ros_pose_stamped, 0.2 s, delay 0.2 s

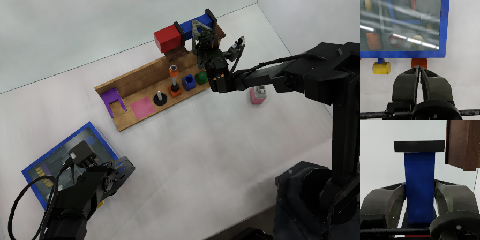R 583 -291 188, 98 -22 -1, 0 3 -100, 37. L 308 146 91, 14 2 -99, 17 -99 0, 0. Camera 153 15 763, 31 -17 -94, -51 -86 -1
right_pose: {position: {x: 0.5833, y: -0.2910, z: 0.1876}, orientation: {x: -0.436, y: 0.560, z: -0.545, w: 0.447}}
right_gripper: {position: 0.0369}
left_pose: {position: {x: 0.3083, y: 0.1464, z: 0.0909}, orientation: {x: -0.994, y: -0.086, z: -0.071, w: 0.005}}
left_gripper: {position: 0.0000}

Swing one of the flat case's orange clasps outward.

right_pose: {position: {x: 0.5842, y: -0.2897, z: 0.1829}, orientation: {x: -0.439, y: 0.553, z: -0.545, w: 0.451}}
right_gripper: {position: 0.0000}
left_pose: {position: {x: 0.3082, y: 0.1481, z: 0.0719}, orientation: {x: -0.994, y: -0.084, z: -0.070, w: 0.007}}
